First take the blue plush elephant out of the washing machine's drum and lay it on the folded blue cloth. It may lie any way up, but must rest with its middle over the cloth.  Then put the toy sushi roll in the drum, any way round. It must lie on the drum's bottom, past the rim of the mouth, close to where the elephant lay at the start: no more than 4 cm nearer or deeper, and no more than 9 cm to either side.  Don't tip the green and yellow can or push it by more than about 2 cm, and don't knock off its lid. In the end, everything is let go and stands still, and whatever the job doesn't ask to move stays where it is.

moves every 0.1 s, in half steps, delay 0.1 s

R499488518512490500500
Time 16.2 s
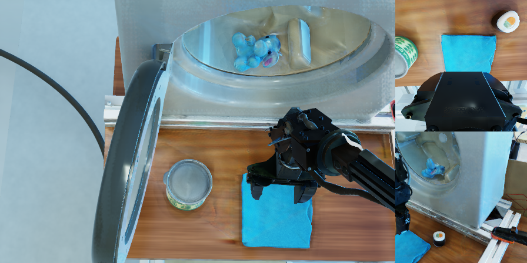C570 R541688294500598478400501506049

R497474540527480502500
R495468546531476503492
R491464553536474503492
R489464552536474503495
R492464549535474505500
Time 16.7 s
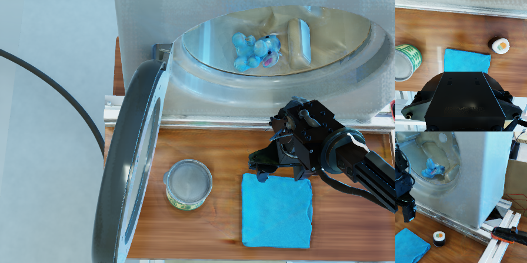C570 R541684302502600495400501491042

R490462550535474505500
R492462549536476503500
R492462549536476503500
R494460545534476502500
R495460546534476502500
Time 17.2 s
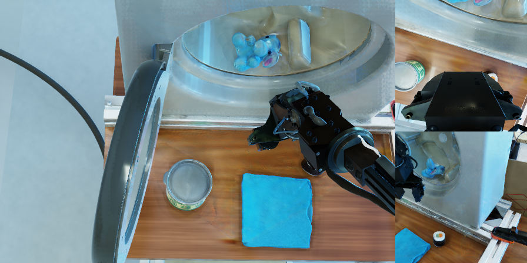C570 R539677313498598521405505469042

R493462547535476505500
R495462546535476505500
R497460547535478505500
R495462551533482504500
R493464550528484503500
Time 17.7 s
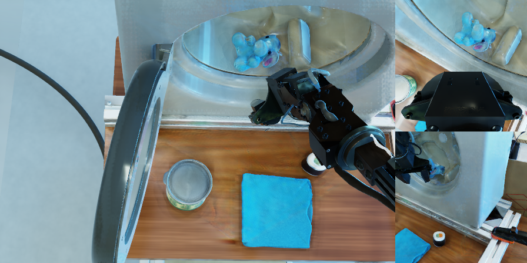C570 R537670324488589545415514449042

R496472542521488504500
R499480525512496503500
R498490522506500501500
R496492526
R496492526
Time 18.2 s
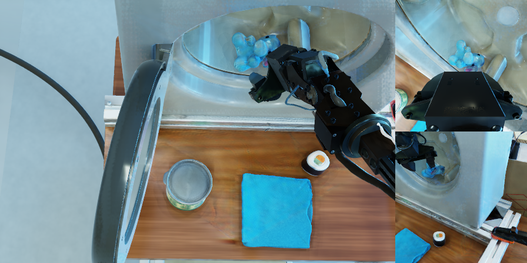C570 R536665331482582554419519444042

R496494521
R497494520504500500500
R497494520
R497494520
R499494518
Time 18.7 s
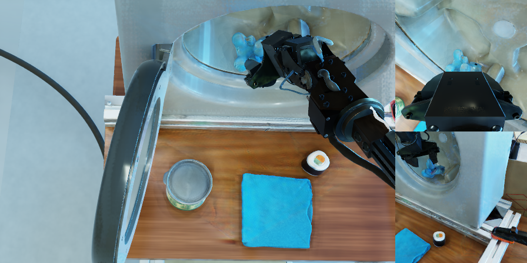C570 R534664336482581555419520445042

R500496512
R501496505
R502496504
R502494504
R502496504
R502496504
R501496503
hold
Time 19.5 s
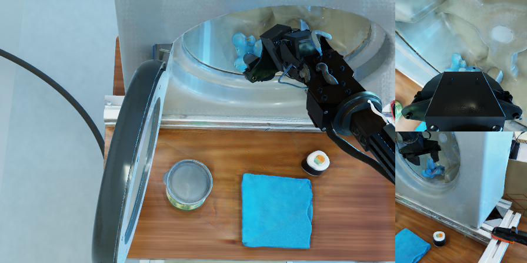C570 R534664337482581556419520445042

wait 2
R493510512
R485520524
R481526528
R480526525
R486516515500498500460
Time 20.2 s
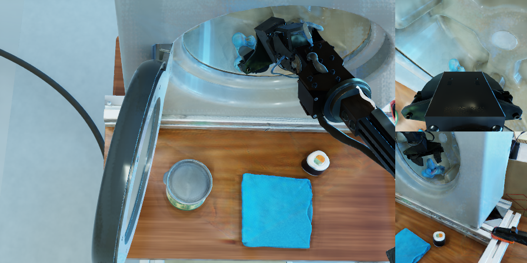C570 R533667342482581556418520446042

R491506504500496500460
R493500500502498501474
R493500500502498501485
R494500499500498500486
R494500499500498500487
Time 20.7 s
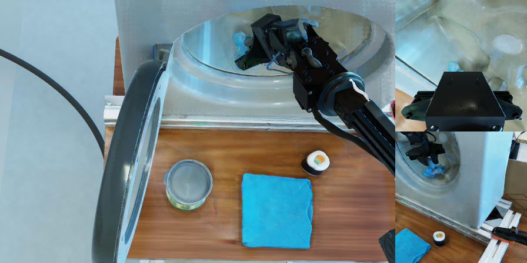C570 R532669343482581556419520445014

R494500499
R503478480
R514458462
R515462460
R514476466
R511494470
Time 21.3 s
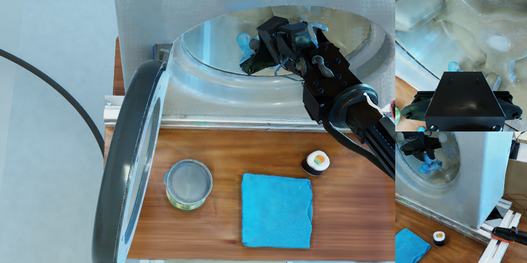C570 R533663339482580557419521445014

R508496475
R508494479
R508496479
R508494479
R508494479
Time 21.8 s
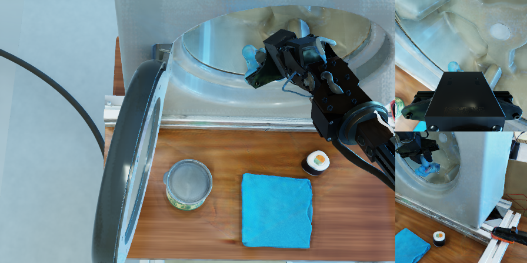C570 R535663334482580557419521445014

R507494485
R505498489
R504498493
R504498493
R504498493
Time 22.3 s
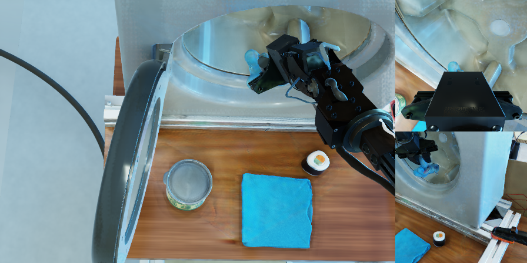C570 R536662333482580557419521445014

R504498493
R502500497
hold
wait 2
R505516473494500499490
R511532448489498495490
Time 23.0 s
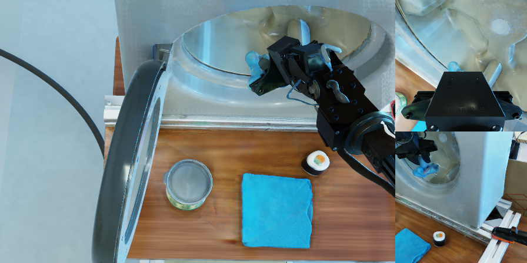C570 R536662331482581556419520445014

R510532450489498495490
R507532450489496495490
R507536446489496495490
R510540438487496494490
R504526458490496497490
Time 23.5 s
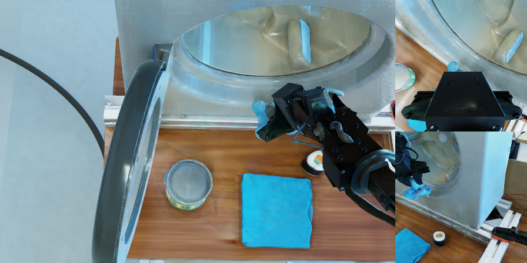C570 R539672317484588546421517441014

R506526459490498497490
R511532448489496495490
R510538438486496496490
R506526459490498497490
R505528461491496495490
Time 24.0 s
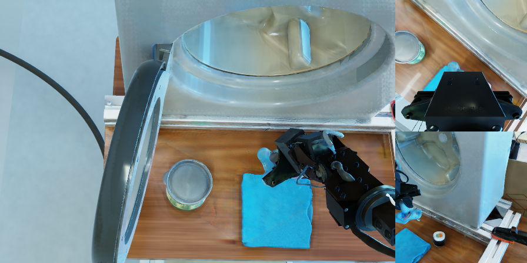C570 R542680304487592536423513437014

R506532459490496497490
R506534459490496497490
R504524470497498498490
R500516481
R499516490498498499490
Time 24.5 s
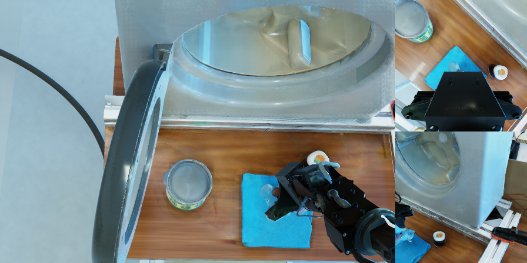C570 R544687294489595528424510435014

R499518497
R499522497
R500522496
R500520496
R500518496
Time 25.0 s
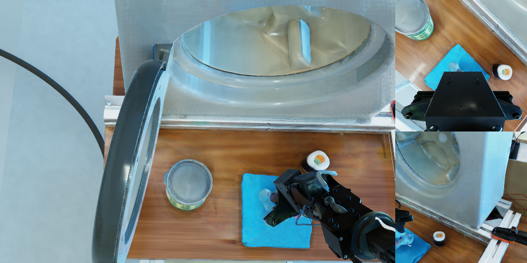C570 R543690294488595529425511435014

R499516497
R498516496
R499512497498500499526
R499508497498498499526
R498506499498498499518
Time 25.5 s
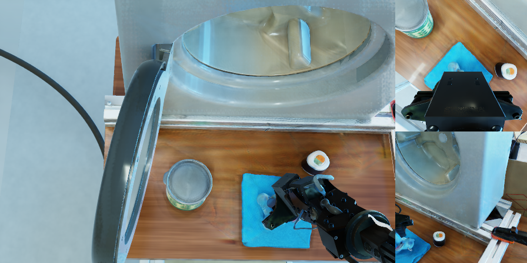C570 R543692293488595529424510435028

R500506500
R500504500
hold
hold
hold
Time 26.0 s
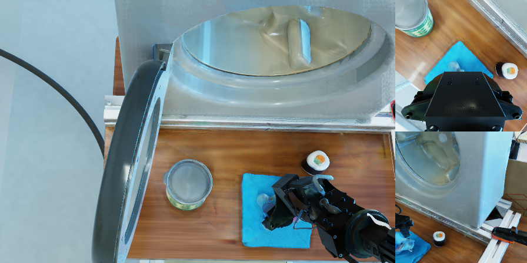C570 R544693293489595528425510435038

hold
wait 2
R512474503502508504500
R524448503505516508500
R540454527509522512512
R553474548509526512512
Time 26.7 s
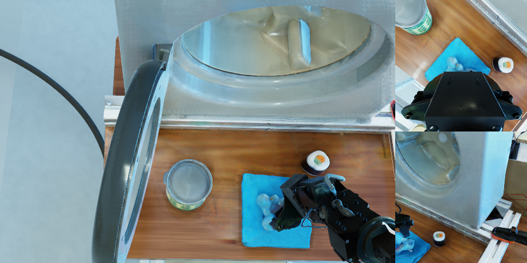C570 R546689292488595528423508437041

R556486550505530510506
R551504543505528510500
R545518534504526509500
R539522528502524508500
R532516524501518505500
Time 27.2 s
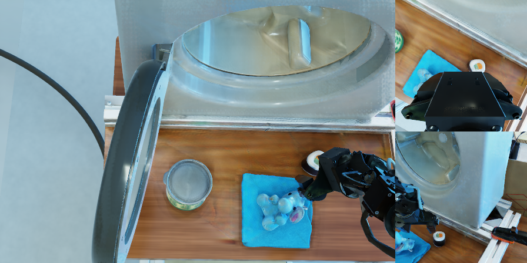C570 R556689302484592536412503453049

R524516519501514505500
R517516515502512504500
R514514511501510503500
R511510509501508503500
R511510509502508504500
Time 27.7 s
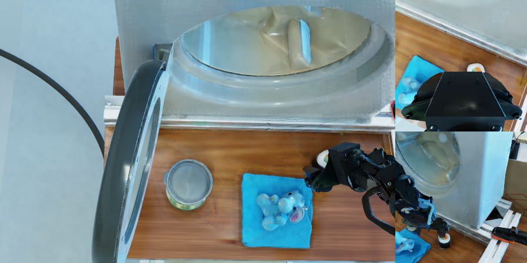C570 R560693306484591538408500460049

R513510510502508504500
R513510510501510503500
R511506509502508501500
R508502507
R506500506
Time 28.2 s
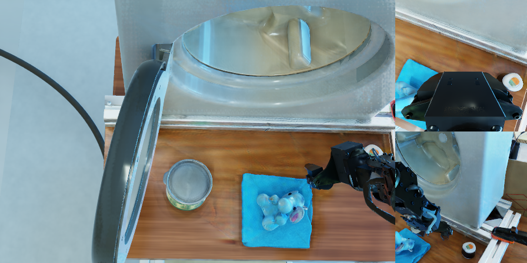C570 R561695307483590539407499464049

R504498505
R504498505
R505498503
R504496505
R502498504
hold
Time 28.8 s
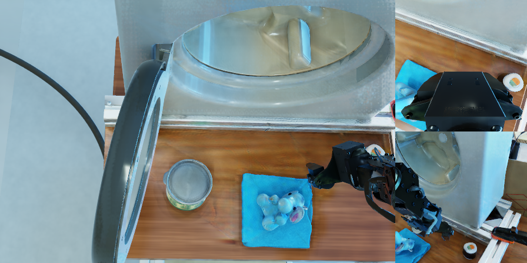C570 R562695307484590540406499465049

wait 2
R508498502496514500500
R514498504491528499500
R515496507489530498500
R512496507489530498500
R509496508492528498500
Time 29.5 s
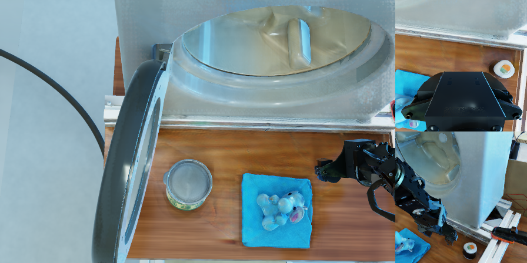C570 R566695308493593535401497489049

R509496505492526498500
R509498505491528499500
R510500503491530499500
R508502502494530499500
R509502501495530497500
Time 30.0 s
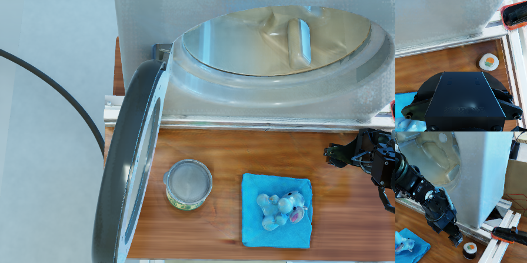C570 R571694310505595531402499521049

R511504502498530496500
R511504502500530496500
R511504502501530494500
R509504501501528494500
R509504501503528495500
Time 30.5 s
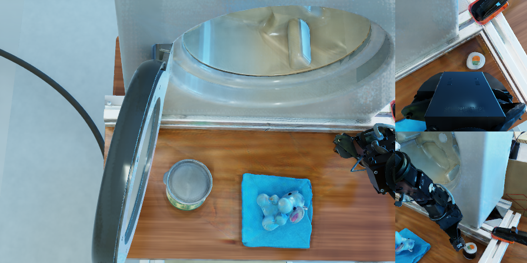C570 R575695311518594528415500552049

R511502502506530494500
R504502500500516496500
R504502500500514496500
R509504501504526493500
R504504500501516494500
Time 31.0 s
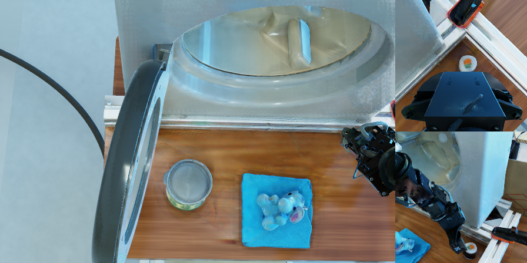C570 R578695311528592527431500572049

R504504500500514496500
R511502502504526493500
R506502501501516494500
hold
hold
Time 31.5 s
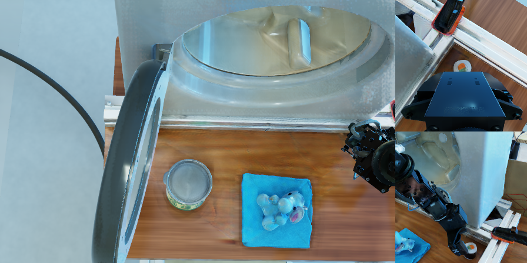C570 R580695312535590524444500583049

hold
hold
hold
hold
hold
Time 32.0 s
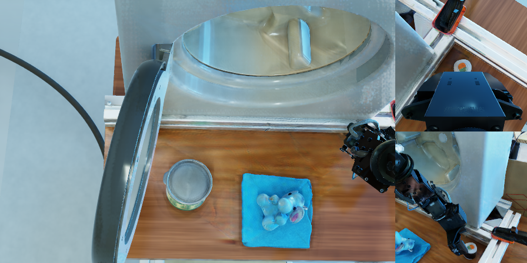C570 R580695312536590524443501582049

hold
R507512504
R514524508
R517532506
R519534507
R520534505
R519532504
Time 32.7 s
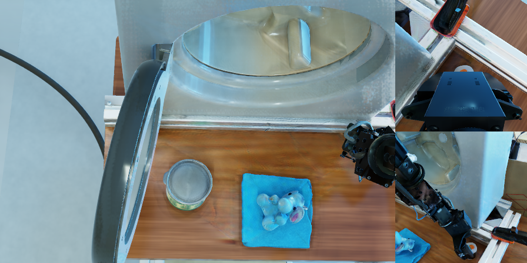C570 R583701314537589525442502581049

R512520503499502502460
R505508499501502503460
R503502499501502503466
R501500498499502502471
R502500497501502503471
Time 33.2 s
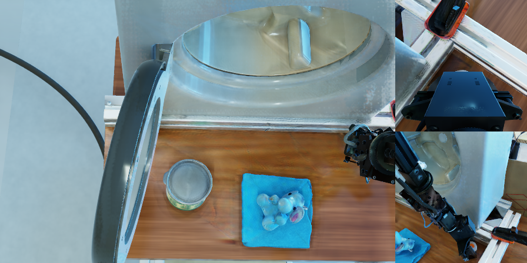C570 R584705315537589525442502582030

R503500499501500503471
R494482491
R485466482
R477448479
R473438474
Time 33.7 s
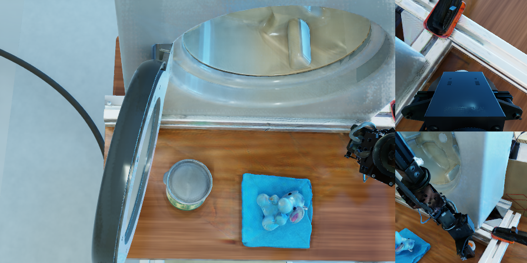C570 R583701313535591523444501583030

R479458488
R491484499
R496498495
R499498495
R498498496
R498498496
R498498496
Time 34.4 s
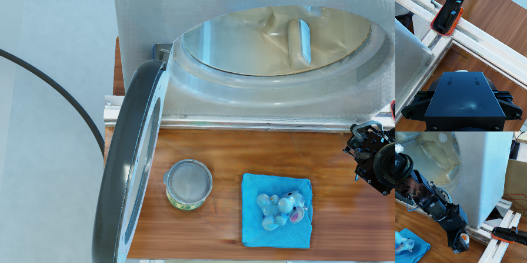C570 R580695311536590524443500582030

hold
hold
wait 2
R473474509502490501490
R446452516501480503490
R424430529507470504490
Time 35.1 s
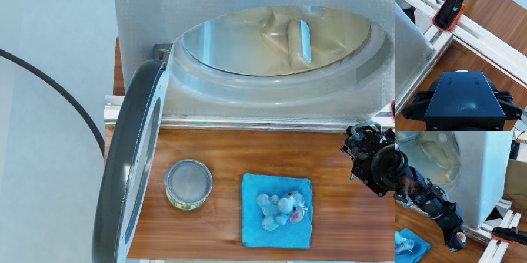C570 R577693310534591523440502580030

R415420535509466505490
R411418542509464505490
R409422545508464507490
R422442548508468507490
R435460549509474505490
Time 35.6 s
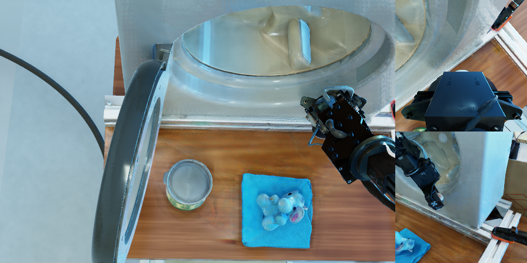C570 R557675318522591534419498558030

R444468546504476505490
R465484528501484503490
R472500539502488501490
R464506555501480503490
R458508566501476503490
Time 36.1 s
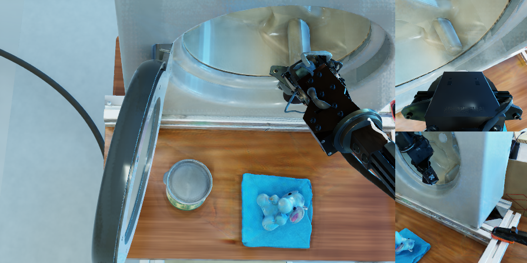C570 R546669328512591540409493542030

R473506544501488503490
R477514545501490503490
R475518553502484504490
R477518554503486502490
R483516543502490501490
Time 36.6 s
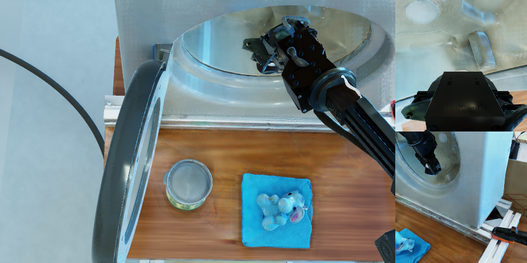C570 R538671339503591542404491527030

R489512530
R494516525
R495518523502498501490
R496518521
R497516520
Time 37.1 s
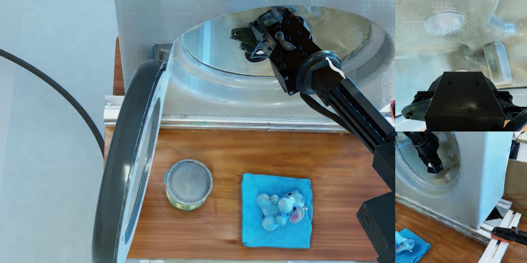C570 R534674344500591542403491521030

R499516518
R500514516
R500514516
R500512516
R501510514502500501516
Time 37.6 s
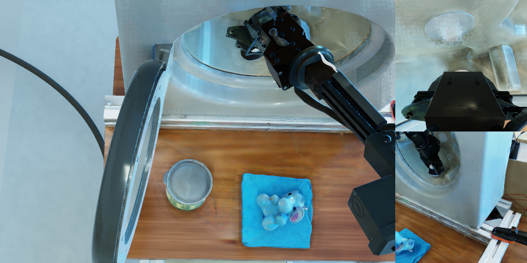C570 R533677346500591542403490521030

R503506511502500501516
R503504511502502501513
R504504509
R504504509
R504504509
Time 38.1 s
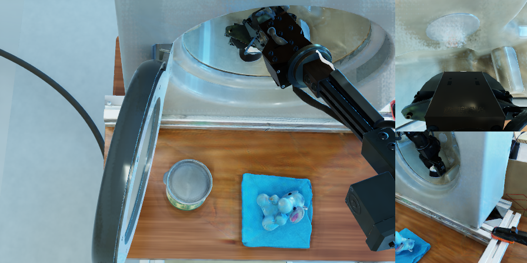C570 R533677347500591542403490520045

R503504507
R502502504
hold
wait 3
R500476472500498500505
R499452443500498500505
